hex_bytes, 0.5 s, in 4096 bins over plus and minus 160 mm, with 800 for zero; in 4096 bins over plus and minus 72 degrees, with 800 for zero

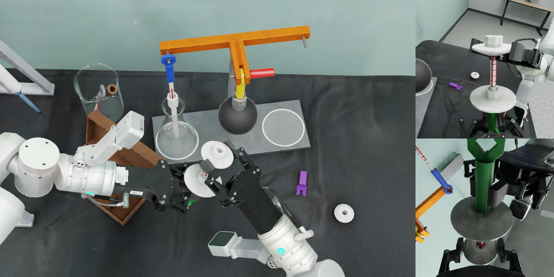R 19 815 374, -61 -43 66, -54 -38 -75, 52. L -26 899 356, 94 33 0, 7 -22 -97, 14. Camera 1126, 0 89 45, 100 0 0

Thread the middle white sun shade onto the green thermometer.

9EC7F87448008018006BC7FC7FC7FF800800800FFF
